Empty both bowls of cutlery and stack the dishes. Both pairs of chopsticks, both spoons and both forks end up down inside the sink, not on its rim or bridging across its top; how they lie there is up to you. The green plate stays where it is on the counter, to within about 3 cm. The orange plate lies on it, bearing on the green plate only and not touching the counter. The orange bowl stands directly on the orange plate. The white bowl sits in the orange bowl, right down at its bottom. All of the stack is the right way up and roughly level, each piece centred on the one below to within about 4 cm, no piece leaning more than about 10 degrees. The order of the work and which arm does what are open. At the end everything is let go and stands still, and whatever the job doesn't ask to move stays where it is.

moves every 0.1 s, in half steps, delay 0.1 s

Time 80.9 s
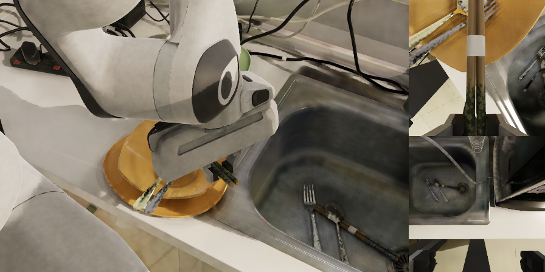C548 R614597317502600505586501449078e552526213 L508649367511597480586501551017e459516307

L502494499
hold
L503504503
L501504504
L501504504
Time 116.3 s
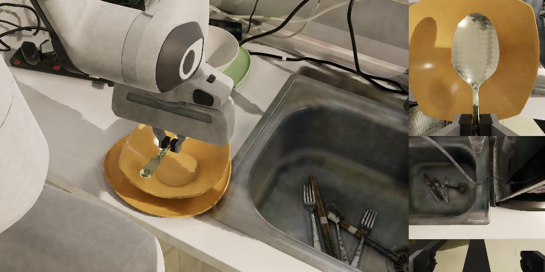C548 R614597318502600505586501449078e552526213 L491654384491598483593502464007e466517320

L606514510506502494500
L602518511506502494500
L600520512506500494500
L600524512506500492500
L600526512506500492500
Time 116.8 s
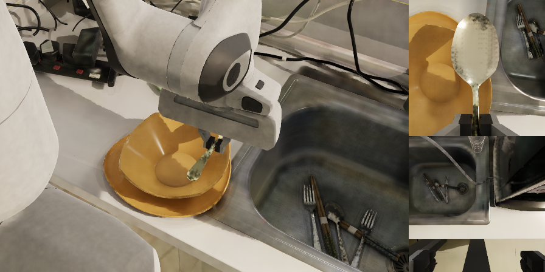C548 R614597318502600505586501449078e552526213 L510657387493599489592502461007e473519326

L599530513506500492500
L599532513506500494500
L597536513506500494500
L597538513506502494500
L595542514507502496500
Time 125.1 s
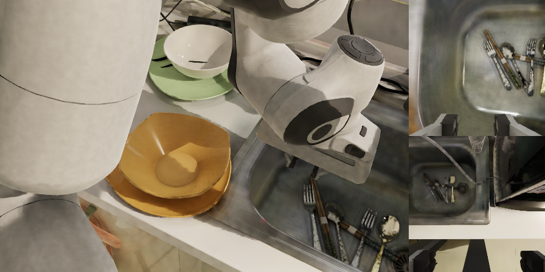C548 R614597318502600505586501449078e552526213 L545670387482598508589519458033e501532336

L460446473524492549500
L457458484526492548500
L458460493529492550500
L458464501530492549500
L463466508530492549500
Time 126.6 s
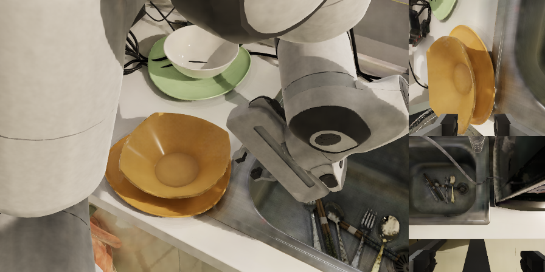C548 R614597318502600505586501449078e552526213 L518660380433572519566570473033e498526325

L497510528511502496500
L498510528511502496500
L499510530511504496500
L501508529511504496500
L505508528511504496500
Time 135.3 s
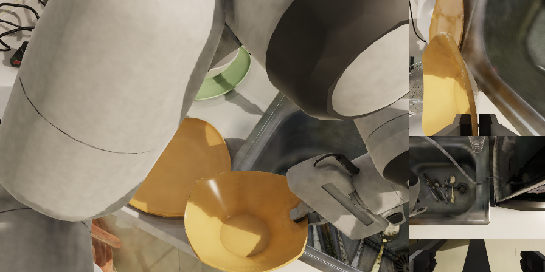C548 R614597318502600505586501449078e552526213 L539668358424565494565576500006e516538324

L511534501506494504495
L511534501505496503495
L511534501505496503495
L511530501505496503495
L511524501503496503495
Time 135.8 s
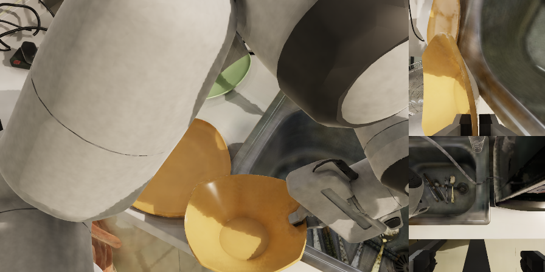C548 R614597318502600505586501449078e552526213 L539671358424565495565576500006e518540324

L511520501503494503527
L511518501505494503527
L509518501505494503524
L509518501503494503500
L506518500
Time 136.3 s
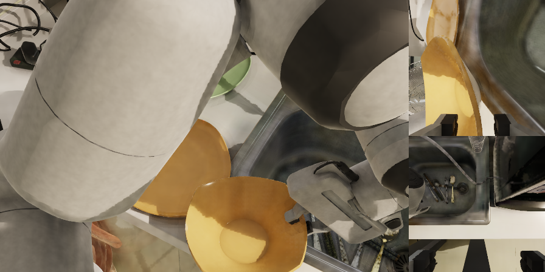C548 R614597318502600505586501449078e552526213 L540672358424565495565576502033e519541325

L504516501
L501510502
L501502502
L499496503
L500494500
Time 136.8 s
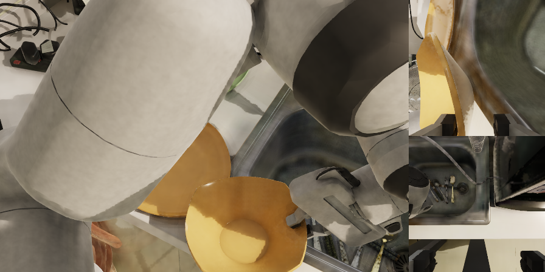C548 R614597318502600505586501449078e552526213 L540675359423563493563577503032e520543326

L500494500
L499494498
L499494498
L499494498
L499494498
L497494499
L497494499
L497496499
L497498499
L495500497
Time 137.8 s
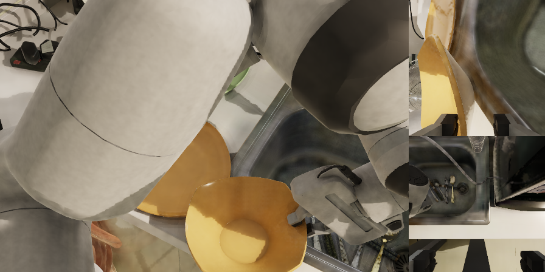C548 R614597318502600505586501449078e552526213 L541674359423564493564577503032e519542326

L495500497
L495500497
L514458517499514496500
L532416534497526490500
L521410552494542487500
L504420564495552483500
L478444568495556483500
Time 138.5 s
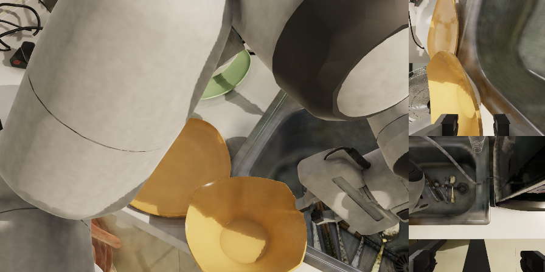C548 R614597318502600505586501449078e552526213 L544664364426568502567574492032e514537325

L459466570492558482500
L450480575492558482500
L451482577490558482500
L453484582493554483500
L456482586493550483500
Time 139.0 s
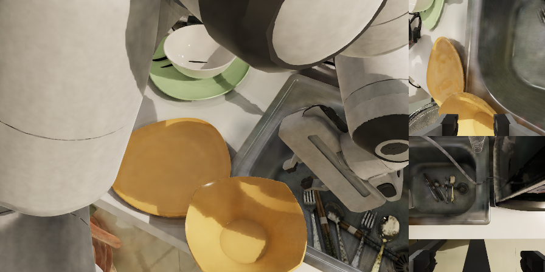C548 R614597318502600505586501449078e552526213 L538659377438575522568565466032e503529325

L460486591493542485500
L460488593494536489500
L463492596495532491500
L466496597498530492500
L470500598498528492500
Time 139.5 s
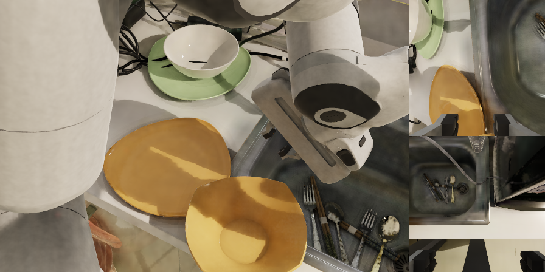C548 R614597318502600505586501449078e552526213 L530657394449581530565559451032e495526328

L470502598498528494500
L470504598498526494500
L472506602499526496500
L474508603499526496500
L476510609499528498500
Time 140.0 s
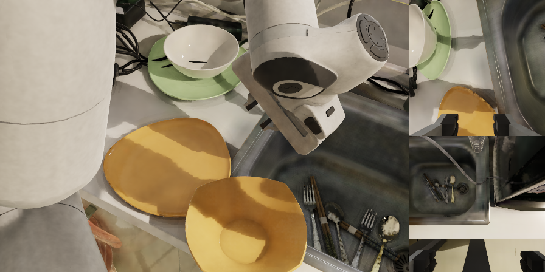C548 R614597318502600505586501449078e552526213 L523656410459585534561553441032e492526334

L480512614499528498500
L479516618499528498500
L479518618500528500500
L479518618500528500500
L480520616500526500500
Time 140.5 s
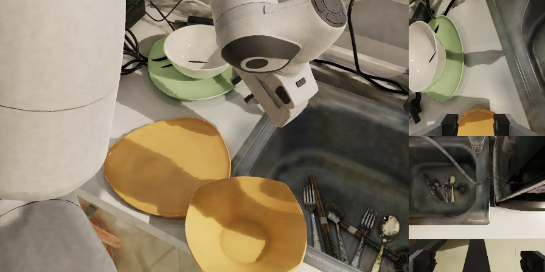C548 R614597318502600505586501449078e552526213 L518655426467587536556549433032e491528339

L482518609502524499500
L487518590503520501500
L493520576501518502500
L498520566501516502500
L502518558500516500500
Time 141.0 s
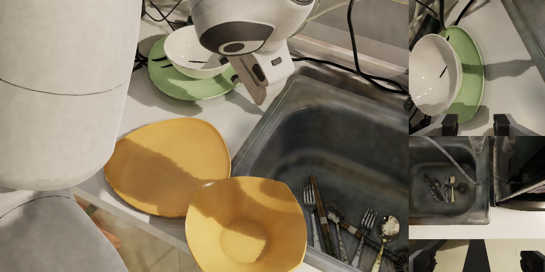C548 R614597318502600505586501449078e552526213 L513656439472587540551548429032e491531345

L503518554498514501500
L503518547498512501500
L503518543498510501500
L506518538500510500500
L505518536500510500500
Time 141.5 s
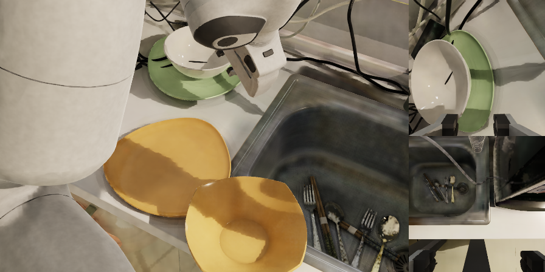C548 R614597318502600505586501449078e552526213 L512656444475588540548548426032e491533349

L506518538500510500500
L505518536498508501500
L506518532499508503500
L509518527501506502500
L509518522501506502500
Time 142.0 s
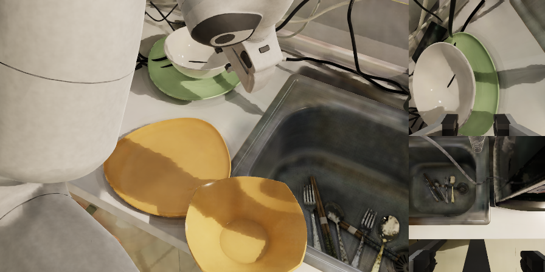C548 R614597318502600505586501449078e552526213 L511656446476588540547547425032e491534350

L509518520501506502500
L509518520501506502500
L508518518
L505514515
L503508510
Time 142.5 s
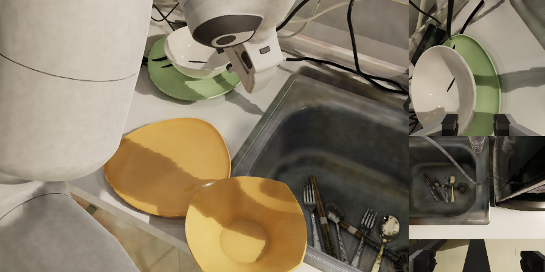C548 R614597318502600505586501449078e552526213 L513658448476588541545548424032e492535351

L499500504
L498496501
L499492496
L498494494
L500494494
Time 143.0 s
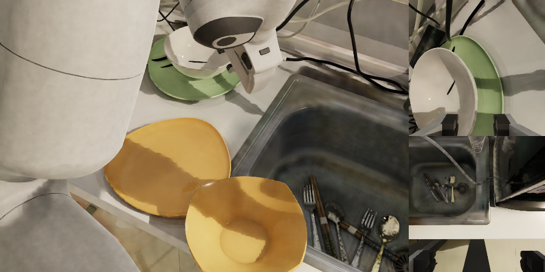C548 R614597318502600505586501449078e552526213 L513658450476588541545548424032e493537353

L500494494
L500494494
L498494494
L498494494
L498496494
L498498492
L496500493
L496500493
L498500494
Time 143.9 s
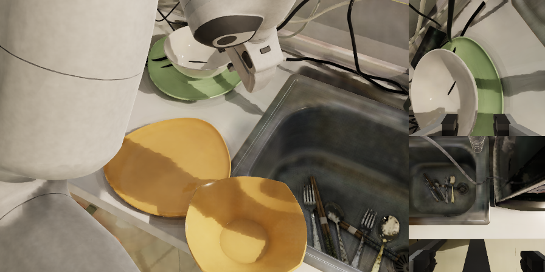C548 R614597318502600505586501449078e552526213 L513658449476588541545548424032e492536352

hold
hold
L494526513
L487552525
L485564532
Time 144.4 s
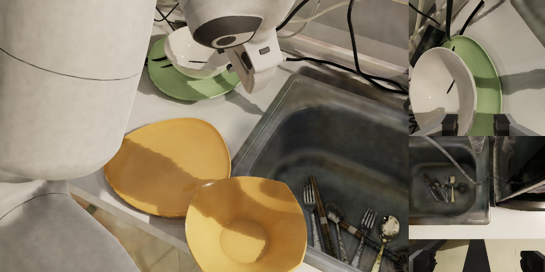C548 R614597318502600505586501449078e552526213 L512659449476588541545547424032e492537353

L489570537
L494566542
L501556544
L505546541
L506538538
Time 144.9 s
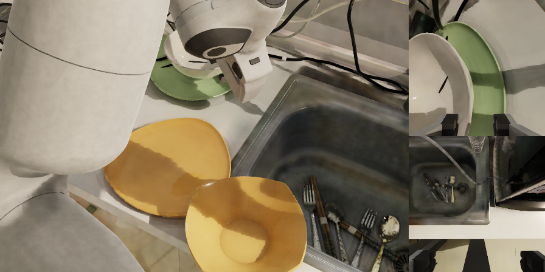C548 R614597317502600505586501449078e552526213 L509667451476589539545546424032e494541357

L506530532
L507524529
L509520527
L508516525
L508516525504500499468
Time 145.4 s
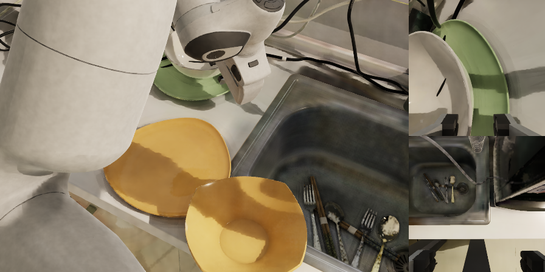C548 R614597317502600505586501449078e552526213 L509669452476589540545547424024e495543359

L507518523504500499468
L507518521504500499484
L502516514
L501516508
L497514503
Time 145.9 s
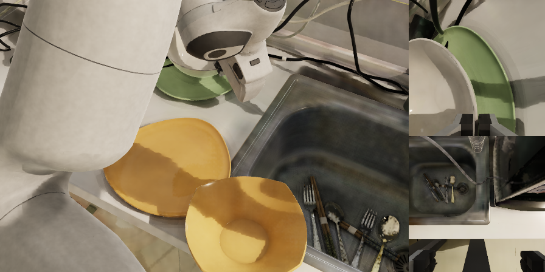C548 R614597317502600505586501449078e552526213 L510669455477588542544548424005e496545360

L496510499
L493508498
L492494496
L492480496
L494466496
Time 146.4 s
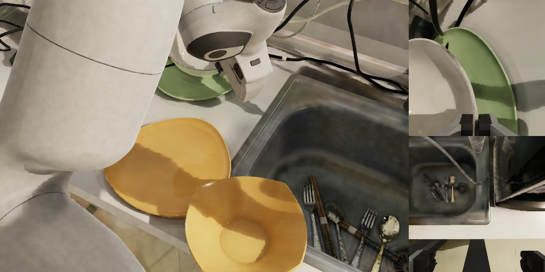C548 R614597317502600505586501449078e552526213 L510670456477588542544548424005e496545360

L494454496
L494438494
L496424489
L498432486
L501440483
